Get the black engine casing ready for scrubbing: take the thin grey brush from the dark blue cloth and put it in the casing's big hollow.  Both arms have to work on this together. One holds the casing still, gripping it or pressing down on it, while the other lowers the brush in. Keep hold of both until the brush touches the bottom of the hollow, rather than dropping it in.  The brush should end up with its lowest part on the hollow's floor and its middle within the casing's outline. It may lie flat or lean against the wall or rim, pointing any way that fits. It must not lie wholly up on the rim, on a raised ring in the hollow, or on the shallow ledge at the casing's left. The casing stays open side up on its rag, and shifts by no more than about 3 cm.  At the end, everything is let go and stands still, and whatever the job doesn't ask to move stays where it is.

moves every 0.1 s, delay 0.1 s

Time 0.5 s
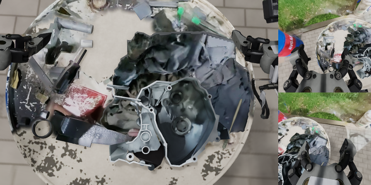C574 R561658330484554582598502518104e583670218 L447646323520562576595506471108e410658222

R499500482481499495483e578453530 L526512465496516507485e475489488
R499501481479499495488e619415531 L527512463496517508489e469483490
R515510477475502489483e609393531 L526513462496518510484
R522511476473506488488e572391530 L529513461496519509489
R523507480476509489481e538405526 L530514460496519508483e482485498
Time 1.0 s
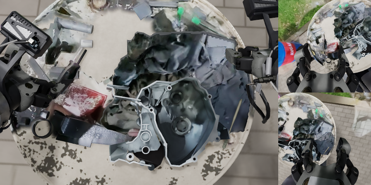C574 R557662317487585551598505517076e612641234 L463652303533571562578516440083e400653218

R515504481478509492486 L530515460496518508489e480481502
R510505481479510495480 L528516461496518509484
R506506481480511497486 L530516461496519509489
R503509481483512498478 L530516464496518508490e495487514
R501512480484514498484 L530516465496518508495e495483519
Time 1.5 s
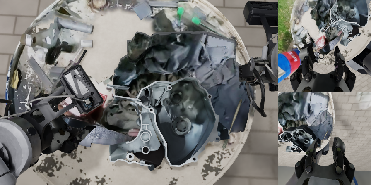C574 R560667306498598518600502500049e619612243 L476660286539580546555520419062e396648219

R502518480487510502488 L526518468496517509500
R501511489497509499500 L516511481498510505500
R500515486500514498500e480402500 L517511482498510504500
R496520484502519497500e470386504 L520515479497513505500e503489517
R508525481502526493500e468393503 L523519477497515506500e507490520
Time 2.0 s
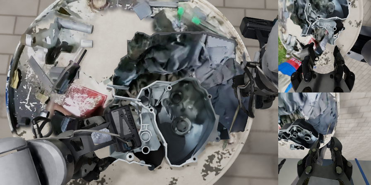C574 R555673298494600502599506490034e617603245 L487667273539586532532520407059e396643226

R524529484502532491500e472415500 L518520484498512506500
R532532486502534490500e476437499 L518520486498511505500
R535525491502529490500e482455498 L510512492498506503500e505494511
R532516494502520491500e488471498 L503504498e499491507
R521506498501509493500e494485498 L498500502
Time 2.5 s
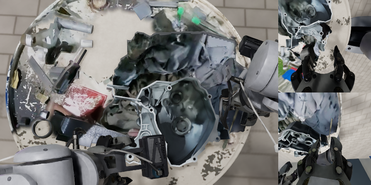C574 R557683292500600504592502462034e610583247 L495674266537590522514518403059e400641233

R506500500
hold
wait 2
R500509501 L502508502
R500519501500498500500 L503515505
R500527500500497500494 L504521506e498493504
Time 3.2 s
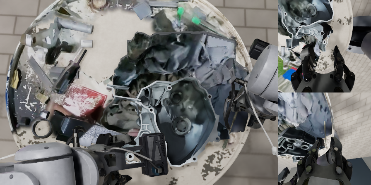C574 R558687293502600505592500462034e607581248 L495677268537590522514518403059e399640234

R501530499500498500494e485501512 L505523506e498490507
R501527499500499500494e483497512 L501521507
R503521499 L501517505
R501514501 L502511503
R501510499 L502508501e499490507
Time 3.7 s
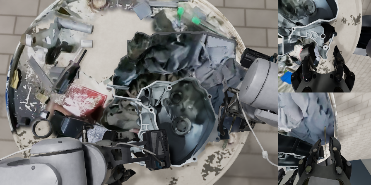C574 R558697293502600505593500464026e603582252 L497686270537590522514518403059e399639235

R501506500e486491505 L502505500e498487509
R500504500e483487505 L498503502
R502501501500499499474 L499501501500500501460
R502501500500499499474 L499501500500500501460
R503502499500500499486 L500500500500500500460
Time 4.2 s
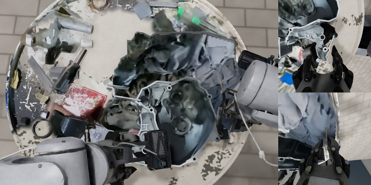C574 R557699293501600505593501464010e599580254 L497687270537590522514518403043e399636237

L501500500500500500462
L501500500500500500462
L500500500500500500462
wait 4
R504490500
R507480501
R504469504503495501496
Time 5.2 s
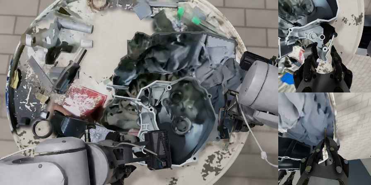C574 R559698292502600504593500464005e599578252 L497687270536590522514518403040e399636237

R500464505506490502496e503470480
R492459504510485503496e504468476
R489457504512481503496
R479457502512479504496
R476458502513478504496
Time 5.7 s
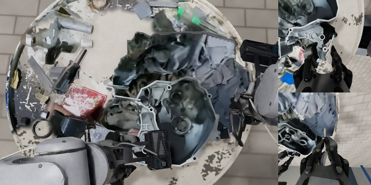C574 R556680293495598518599507489005e602566243 L497687270536590522514518403040e399636237

R467465503513477504496
R461471504513478504496
R459490505513479504496e501505504
R460505506512479504496e499513514
R469523503506487503496
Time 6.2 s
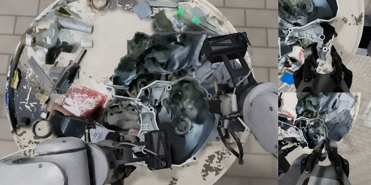C574 R537669296476590536594511534005e602562239 L497687270536590522514518403040e399636237

R478531504502495501496
R487532504
R492528505
R497515504e499514510
R498504502e503507503
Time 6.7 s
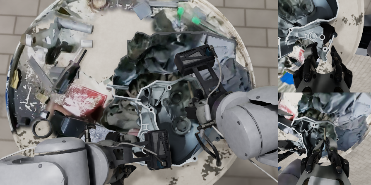C574 R531683297475590536592511538005e598570249 L497687270536590522514518403040e399636237

R498498502
R499498502
R500498503
R500498503
R500498502
R500498502
R499498502
R499498502
R499498502
R499498502
R500498502
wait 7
R499505501
R498510501
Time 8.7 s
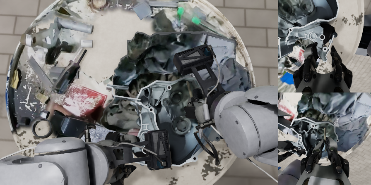C574 R531682298474589536592511538005e598571250 L497687270536590522514518403040e399636237

R498514501499500499496
R498515501498500499496
R497513501
R497511500
R498508500
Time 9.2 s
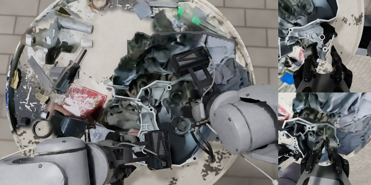C574 R530689299475590535592511537005e596575253 L497687270536590522514518403040e399636237

R498506501
R498504500
R499502499
hold
hold
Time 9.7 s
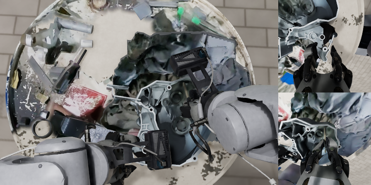C574 R530690299475590535592511537005e595576254 L497687270537590522514518403040e399636237

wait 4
R499501499499500500514
R499501499499500500512
R500500500500500500509
hold
hold
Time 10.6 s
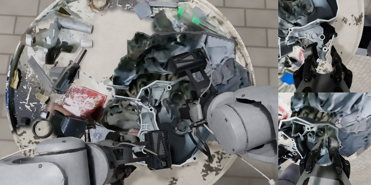C574 R530690299475590535592511538015e595576254 L497687270537590522514518403040e399636237

hold
hold
R501492500 L500500500500500500520
R501485498 L500500500500500500520
R503475497 L500500500500500500517
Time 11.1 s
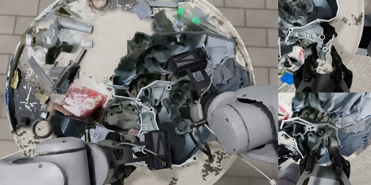C574 R530689299475590535592511538015e596574253 L497687270537590522514518403048e399636237

R504469496500499500500 Le498491505
R508463496500497500500 L498490500e496485507
R512461496500494501500e523484471 L494480501
R519462497501493501500e528488468 L489468501
R523465498501494501500 L484461502
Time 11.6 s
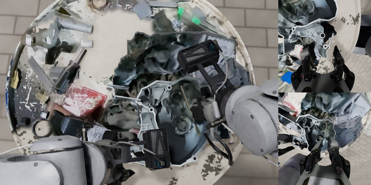C574 R534673296473591532589511544015e602566243 L496683270536591521514517402058e397631238

R526471498501495500500 L478461503
R527476499501496500500 L473464502e475466489
R523483499500497500500 L474473501e476467487
R519487500500497501500e517506482 L476480502
R511493501e512506490 L487491500
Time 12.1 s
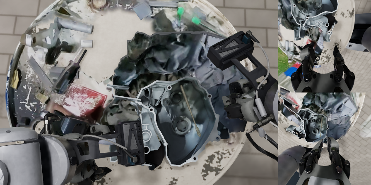C574 R545662294470591530584511553015e612563229 L484667270537591521514517402058e388619235

R504497502 L496496501
hold
hold
hold
hold
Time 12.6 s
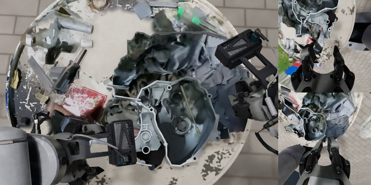C574 R547660295469590530584512553015e615565227 L482665270536591522514518403058e385617232

hold
hold
hold
hold
hold
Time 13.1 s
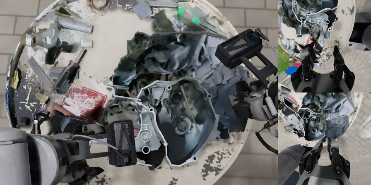C574 R547660295469590530584512553015e615565227 L482665270536591522514518403058e385617232

hold
hold
hold
hold
hold
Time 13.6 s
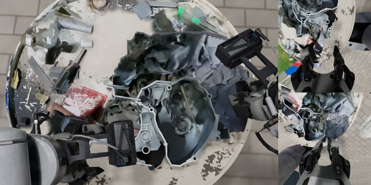C574 R547660295469590530584512553015e615565227 L482665270536591522514518403058e385617232

done
